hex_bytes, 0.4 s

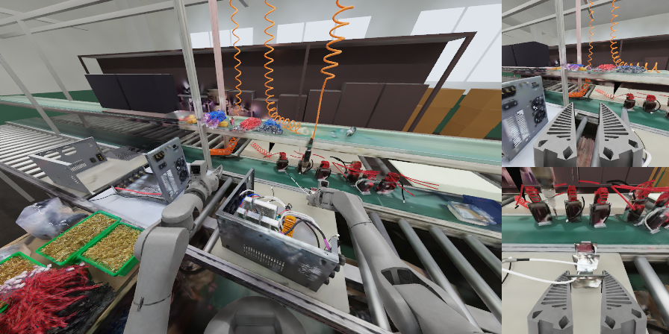R 399 651 626, 23 71 67, 94 0 -33, 75. L -175 364 553, 1 18 98, 100 0 -1, 59. Base. Camera 717, 0 55 84, 100 0 0

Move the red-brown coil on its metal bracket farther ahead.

800800800800800800B6D80080080080080080081B8F47AE800
